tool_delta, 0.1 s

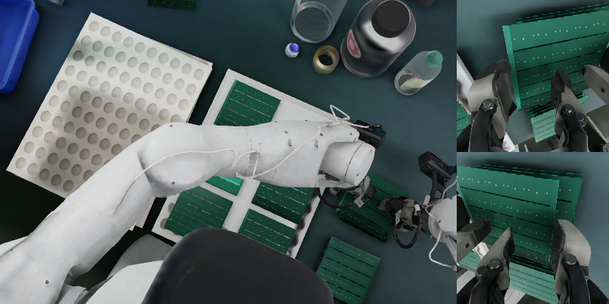R 343 1210 64, -32 93 18, 81 37 -45, 38. L 271 1212 103, 31 93 -17, 81 -36 -46, 39. Camera 1255, 0 99 15, 100 0 0

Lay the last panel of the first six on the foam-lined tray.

R510469509500500497499 L508479487498500499498
